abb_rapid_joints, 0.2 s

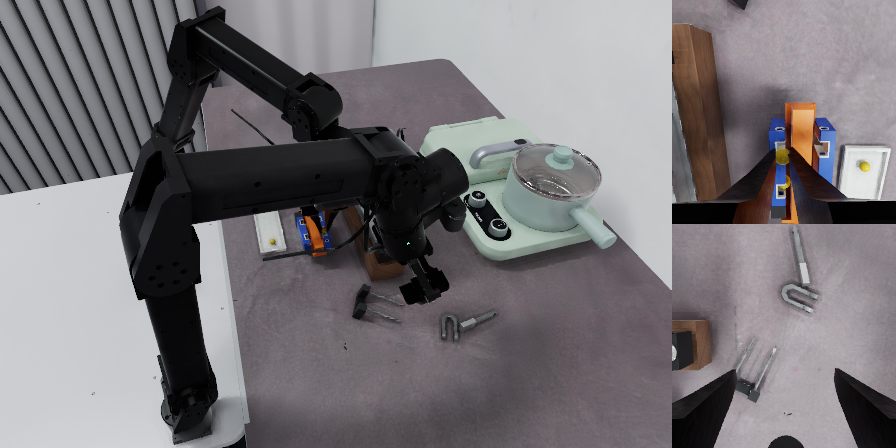R joints 11 97 84 -63 3 11, 358 -242 139, 26 -1 -97, 0 -100 1, 73. L joints -51 125 109 -71 2 40, 271 -37 77, 0 -7 -100, -100 1 0, 10. Camera 136 -619 687, 19 68 -71, 96 -27 -1
T_ROB_R: MoveAbsJ [11.1,96.6,84.2,-62.8,3.4,10.9], vmax, fine, tool0;
T_ROB_R: g_MoveTo 72.7;
T_ROB_L: MoveAbsJ [-51.4,124.7,108.8,-71.0,2.2,39.9], vmax, fine, tool0;
T_ROB_L: g_MoveTo 10.3;

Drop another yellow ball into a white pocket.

T_ROB_R: g_MoveTo 71.6;
T_ROB_L: MoveAbsJ [-51.6,124.6,107.9,-70.1,2.2,39.7], vmax, fine, tool0;
T_ROB_L: g_MoveTo 6.2;
